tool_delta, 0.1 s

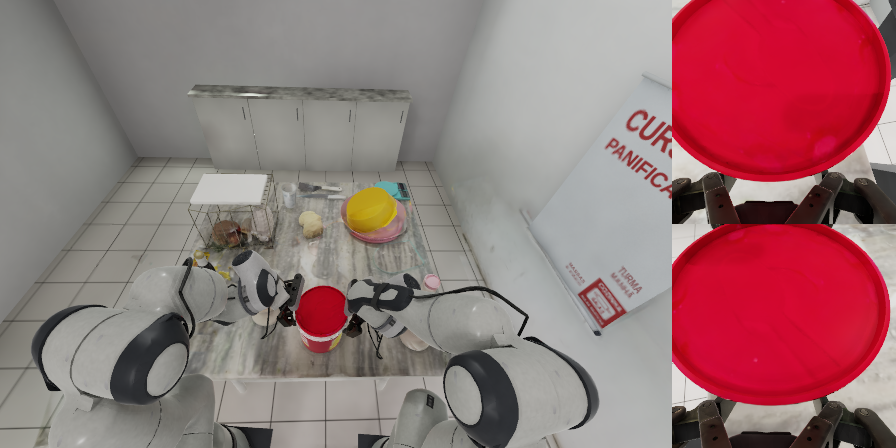R 68 984 462, -49 87 10, 16 -2 99, 80. L -104 984 485, 42 91 -6, -14 0 -99, 80. Camera 1129, 3 72 70, 100 -3 0

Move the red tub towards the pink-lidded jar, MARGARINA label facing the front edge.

R537495481503500499499 L529504485500500499501
